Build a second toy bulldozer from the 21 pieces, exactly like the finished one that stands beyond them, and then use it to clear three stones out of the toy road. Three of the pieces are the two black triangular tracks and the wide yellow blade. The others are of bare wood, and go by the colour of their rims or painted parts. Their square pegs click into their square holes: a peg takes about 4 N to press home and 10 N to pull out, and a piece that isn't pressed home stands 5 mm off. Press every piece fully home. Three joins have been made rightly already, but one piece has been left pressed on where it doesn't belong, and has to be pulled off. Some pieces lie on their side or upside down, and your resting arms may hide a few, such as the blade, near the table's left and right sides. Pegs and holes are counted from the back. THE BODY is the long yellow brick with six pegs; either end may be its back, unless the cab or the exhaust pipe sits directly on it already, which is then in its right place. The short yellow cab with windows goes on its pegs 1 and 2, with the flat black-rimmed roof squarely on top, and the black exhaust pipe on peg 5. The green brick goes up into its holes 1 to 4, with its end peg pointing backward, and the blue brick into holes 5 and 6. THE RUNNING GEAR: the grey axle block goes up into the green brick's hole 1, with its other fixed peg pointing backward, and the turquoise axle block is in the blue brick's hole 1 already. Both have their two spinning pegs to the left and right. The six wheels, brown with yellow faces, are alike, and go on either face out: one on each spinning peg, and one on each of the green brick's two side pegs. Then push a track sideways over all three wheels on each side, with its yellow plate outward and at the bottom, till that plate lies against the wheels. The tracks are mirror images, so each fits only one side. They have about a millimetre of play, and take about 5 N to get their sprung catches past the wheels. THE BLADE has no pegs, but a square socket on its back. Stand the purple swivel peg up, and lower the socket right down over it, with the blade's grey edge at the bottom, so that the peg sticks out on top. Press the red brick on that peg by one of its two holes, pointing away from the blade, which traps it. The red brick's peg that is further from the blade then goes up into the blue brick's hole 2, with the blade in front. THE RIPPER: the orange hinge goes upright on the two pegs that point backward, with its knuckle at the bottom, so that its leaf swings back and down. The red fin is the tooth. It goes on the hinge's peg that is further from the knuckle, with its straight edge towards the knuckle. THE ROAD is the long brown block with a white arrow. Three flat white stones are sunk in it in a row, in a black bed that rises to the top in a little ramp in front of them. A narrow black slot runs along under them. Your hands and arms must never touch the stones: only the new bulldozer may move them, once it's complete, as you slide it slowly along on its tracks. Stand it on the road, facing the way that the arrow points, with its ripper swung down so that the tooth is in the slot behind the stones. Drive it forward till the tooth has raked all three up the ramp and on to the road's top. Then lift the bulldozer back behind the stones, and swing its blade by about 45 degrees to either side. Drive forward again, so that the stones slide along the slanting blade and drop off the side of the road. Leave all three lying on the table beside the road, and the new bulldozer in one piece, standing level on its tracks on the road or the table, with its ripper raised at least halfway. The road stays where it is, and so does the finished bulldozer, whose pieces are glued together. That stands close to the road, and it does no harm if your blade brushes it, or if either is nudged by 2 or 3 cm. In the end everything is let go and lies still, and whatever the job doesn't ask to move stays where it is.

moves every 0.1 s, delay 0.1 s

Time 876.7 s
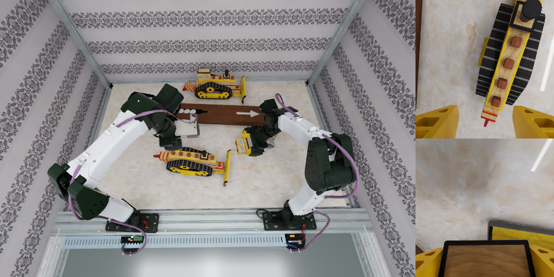C560 R538691352450586496519507402063 L469656341519596518518515403044

R498467513519486496490 L458495492505485508500
R497466513519485496490 L458496484506487508500
R498468512519486496490 L462499481506489508500
R497466513521484496490 L476507475507498507500
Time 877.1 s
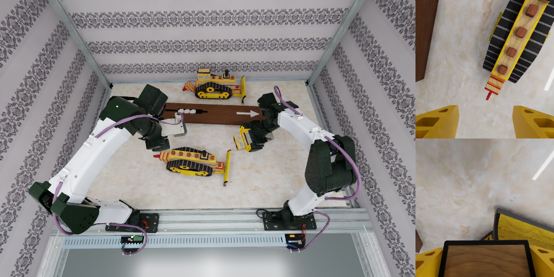C560 R536684355451587500531517407063 L458651337513595528528523407044

R496464513523483495490 L490517469508506507500
R498469511520487496490 L498519479505506506500
R497474513521486496490 L517517493503510502500
R497480514522485495490 L531517506501512500500
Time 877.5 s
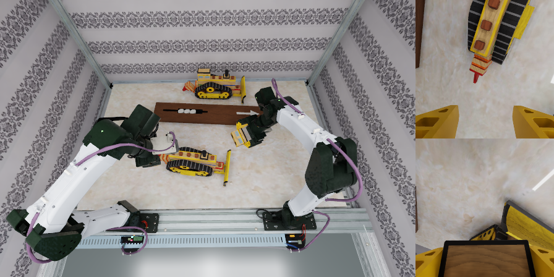C560 R534679356452588504543527414063 L455653326512594531520528406044

R497483514520487496490 L530519508499511500500
R495483518522486496490 L536523506497513500500
R494484522524486496490 L541524504496515499500
R494484523524487497490 L539522502496515498500
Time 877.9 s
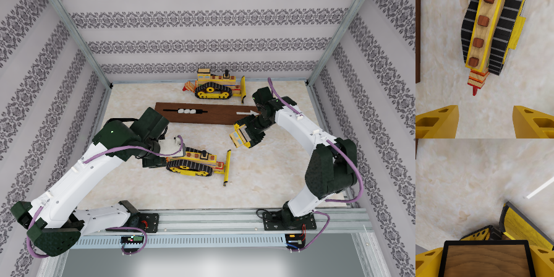C560 R532679356454589504555532422063 L463657325515595528509527404044

R492484526526487497490 L542524499494516497500
R491484527527486497490 L544525496494517497500
R492485526525487498490 L541524496494516497500
R491486526526486497490 L542525493494517497500
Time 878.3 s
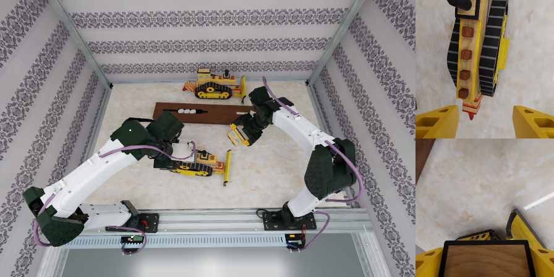C560 R529679358455588510564540435063 L474661323520596520494521402044

R490486526528484497490 L542525491494517497500
R487487527530482496490 L541525488493517497500
R486488527531482495490 L537524489493515498500
R486488527531482495490 L526519494496510498500
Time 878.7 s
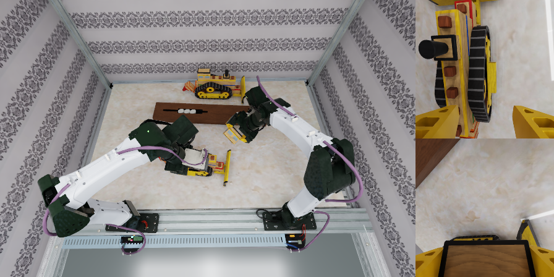C560 R525678361454587517573548452063 L483665320524596511480516403044

R486488527531482495490 L518515498497506498500
R485486528532482495490 L513512500498504498500
R484485528532483495490 L511512500498503499500
R483484528533483495490 L510512501499503500500
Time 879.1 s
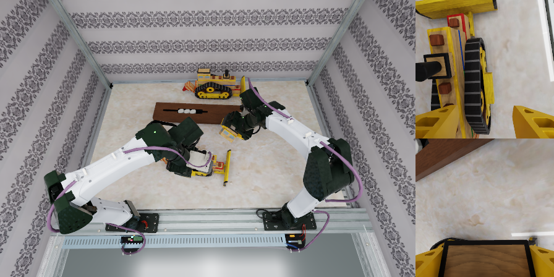C560 R520678364453585524582552476063 L486666319526596509477515404044

R483483528533483495490 L510512501499503500500
R483482528533484494490 L509512501499503500500
R483480528533484494490 L509512501499503500500
R482480527533484494490 L509512501
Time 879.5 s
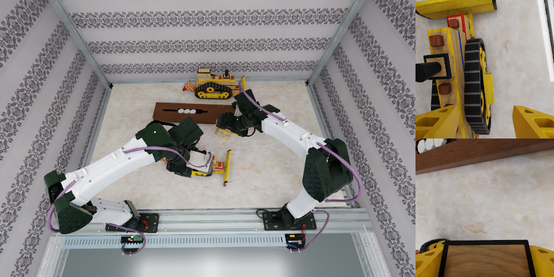C560 R515678366452581532586551501063 L486666319526596509477515404044

R482480526533485495490 L509512501
R481480525533485495490 L509512501
R481479525534485495490 L508512500
R479481526535486495490 L505510500
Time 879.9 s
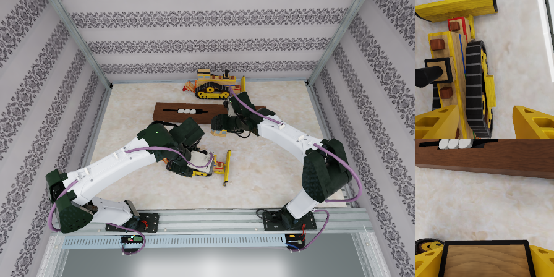C560 R510677368450577538586546522063 L487667319526596509476516404044

R478484527535487495490 L503505500
R477495527535487495490 L502502500
R476504529535488495490 L501502499
R477513527535488495490 L500502499
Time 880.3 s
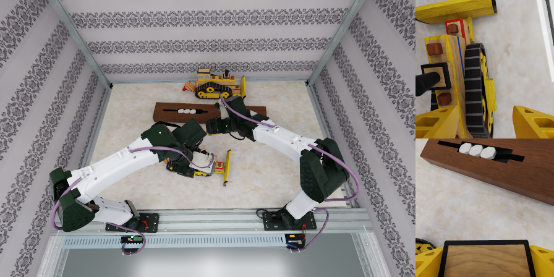C560 R504680369446571546583532546063 L488669320526596509475515404044

R476513525536489495490 L500502499
R477507523537489497490 L500502499
R478501522538490498490 L500502499
R483489522533494501490 L500502499
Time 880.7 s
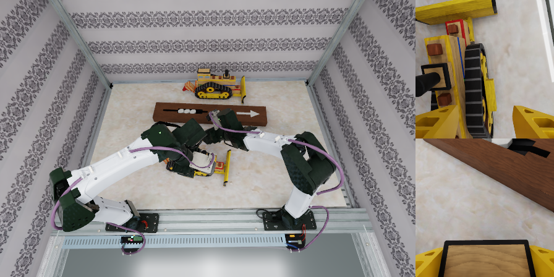C560 R498694369445566550576516563063 L488669319526596509475515404044

R488486522528497503490
R491484522524499504490
R493488520522500504490
R494492516519500503490
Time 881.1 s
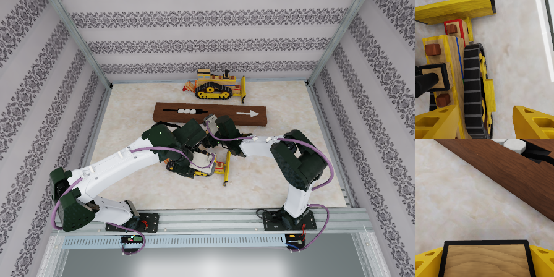C560 R496698371442560555573507568063 L488669319526596508475515404044

R495489514517501503490
R495485515515501504490
R497487515514502504490
R498490514513502503490
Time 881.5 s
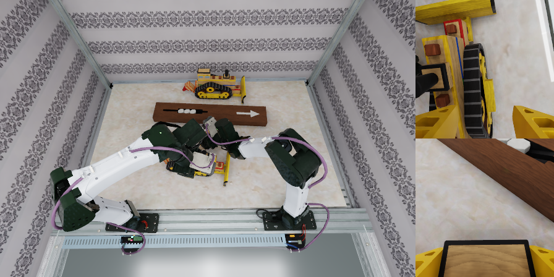C560 R495700371441558557572504570063 L488669319526596508475515404044

R499493513512503503490
R500496512511503503490
R501497511510503502490
R502496509509503501490
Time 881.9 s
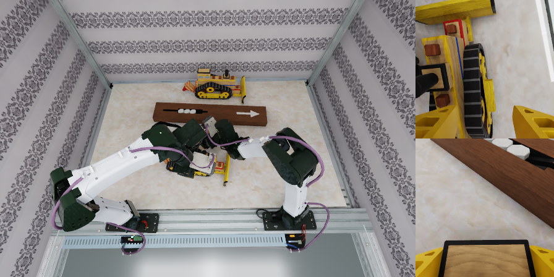C560 R494700372440554559571503570063 L488669319526596508475515404044

R503496508508503501490
R503496508507503500490
R503496507507503500490
R503496507507503500490
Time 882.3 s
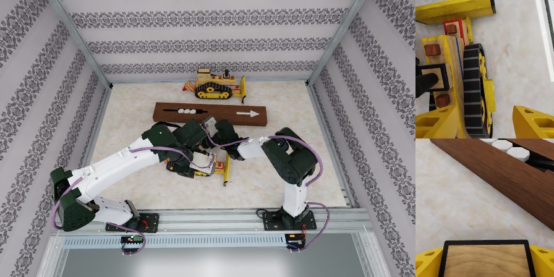C560 R494700372440554559572503570063 L488669319526596508475515404044

R503496508507503500490
R503496508507503500490
R503496507507503500490
R503496507507503500490
R503496508507503500490
R503496508507503500490
R503496507507503500490
R503496508507503500490
R503496508507503500490
R503496508507503500490
R503496508507503500490
R503496507507503500490
R503496507507502501490
R502496506506502501490
R502496506505502501490
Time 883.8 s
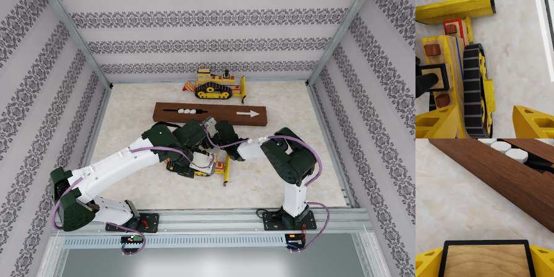C560 R494700373440552561572501570063 L488669319526596508475515404044

R502496506504502501490
R502496506504502501490
R502496505504502501490
R502496505504502501490
R502495505504502501490
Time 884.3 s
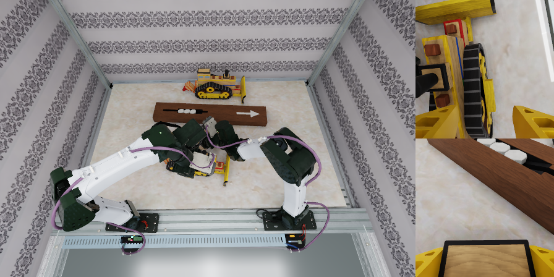C560 R494700373440552561572501569063 L488669319526596508475515404044

R502495505504502500490
R502496505503502501490
R502496505503502501490
R502495505503502501490
R502496505503502501490
R502495505503502501490
R502495505503502501490
R502496505503502501490
R502495505503502501490
R502496505503502501490
R502496505503502501490
R502495505503502501490
R502496505503502501490
R502496505503502501490
R502495505503502501490
R502496505503502501490
R502496505503502501490
R502495505503502501490
R502495505503502501490
R502495505503502501490
R502495505503502501490
R502495505503502501490
R502496505503501501490
R501496504503501501490
R500495504503501501490
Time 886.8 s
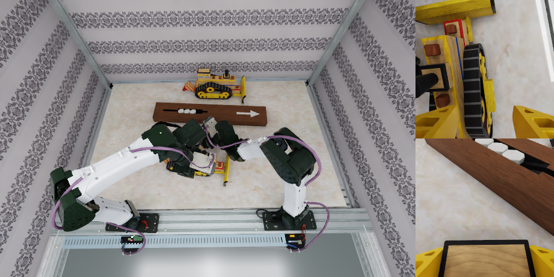C560 R494700373441552562573500569063 L488669319526596508475515404044

R500495503
R500495503
R500495503
R499496503
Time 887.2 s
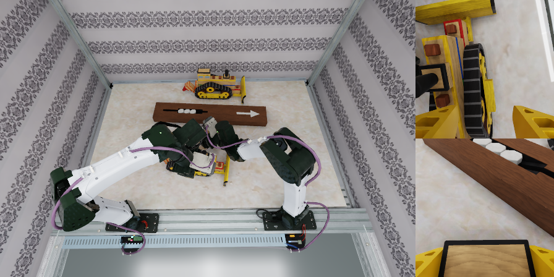C560 R495701374442552563573500568063 L488669319526596508475515404044

R499495502
R499495502
R499495502
R499496502
R499497502
R499497502
R499497502
R499497502502499501516
R499497502501499501516
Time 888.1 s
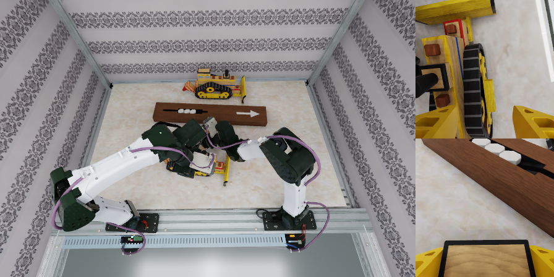C560 R495701374442551563574499568063 L488669319526596508475515404044

R499497502501499501514
R498496501
R498495501
R498495501
R498495501
R498495501
R502490497 L504491506501497497521
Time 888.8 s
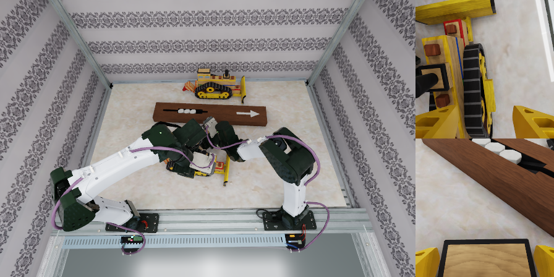C560 R495701374442551563573499568077 L488669319526596508475515404044

R506486493 L508481512503494494521
R514476486 L513466521506491489511
R520460482502500501500 L518451530509487485500
R524450493500503500500 L518447534508484484500
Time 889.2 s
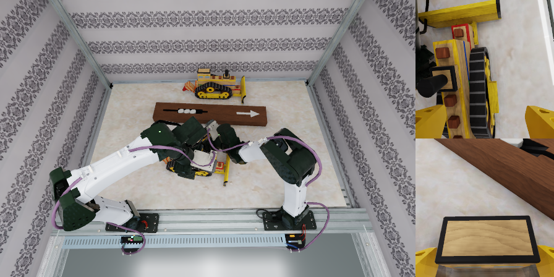C560 R498702370443554562573499568077 L490665321530595511478518404064

R528453505497505498500 L515450536507482485500
R527469509494506496500 L510461532504484488500
R531476511490507493500 L507474532500482493500
R532473509489507493500 L506482535496480496500
